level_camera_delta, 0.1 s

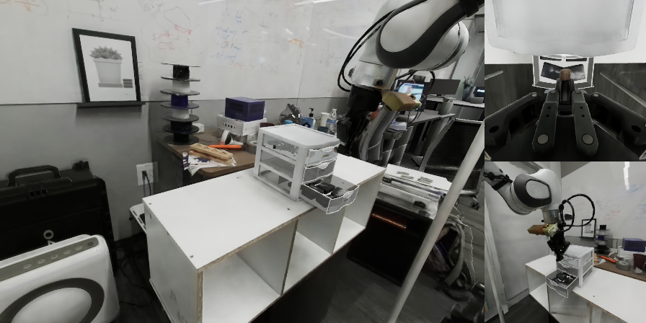R 293 189 607, -8 99 11, 77 -1 64, 14. Camera 359, 3 38 92, 100 -8 0

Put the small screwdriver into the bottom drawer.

R499570499502502503486
